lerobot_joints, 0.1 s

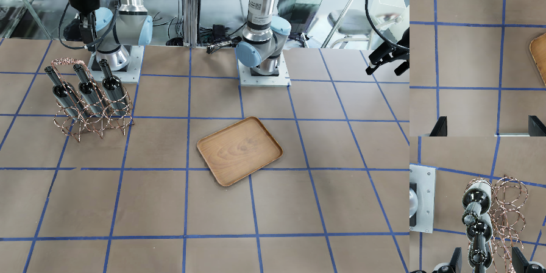R joints 91 -121 112 -84 -101 -100, 280 -291 353, 3 -20 -98, 99 17 -1, 59. L joints -46 -82 -94 -96 90 43, 394 568 366, -4 -2 -100, 3 -100 2, 88. Camera 871 13 820, -49 6 -87, 2 100 5
{"right_j1.pos": 90.8, "right_j2.pos": -121.2, "right_j3.pos": 112.4, "right_j4.pos": -84.2, "right_j5.pos": -101.0, "right_j6.pos": -99.5, "right_grip.pos": 67, "left_j1.pos": -46.4, "left_j2.pos": -81.9, "left_j3.pos": -94.2, "left_j4.pos": -95.6, "left_j5.pos": 90.2, "left_j6.pos": 42.7, "left_grip.pos": 100}

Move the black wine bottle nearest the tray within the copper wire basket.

{"right_j1.pos": 90.8, "right_j2.pos": -122.1, "right_j3.pos": 113.0, "right_j4.pos": -84.4, "right_j5.pos": -101.4, "right_j6.pos": -101.3, "right_grip.pos": 67, "left_j1.pos": -45.8, "left_j2.pos": -82.3, "left_j3.pos": -93.9, "left_j4.pos": -95.4, "left_j5.pos": 90.3, "left_j6.pos": 43.3, "left_grip.pos": 100}
